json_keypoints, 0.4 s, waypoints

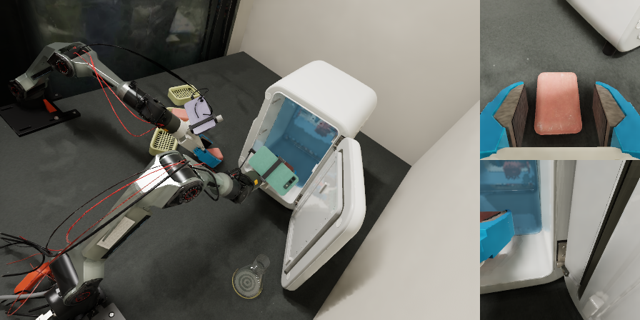R 681 -224 84, 91 24 -34, 26 -97 0, 69. L 495 -49 29, 73 -11 -67, -13 -99 3, 79. Camera 14 -653 786, 52 50 -69, 83 -50 27
{"right": {"points": [571.7, -253.0, 123.8, 669.4, -180.6, 83.6, 692.4, -267.0, 83.5]}, "left": {"points": [407.3, -35.2, 109.4, 488.8, -97.9, 30.0, 501.3, 0.5, 27.2]}}

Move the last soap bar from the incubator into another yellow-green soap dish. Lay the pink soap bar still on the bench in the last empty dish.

{"right": {"points": [571.3, -253.0, 119.9, 673.1, -194.4, 80.7, 688.7, -253.1, 80.6]}, "left": {"points": [409.2, -26.8, 105.0, 493.8, -66.3, 23.6, 500.3, -5.9, 23.8]}}
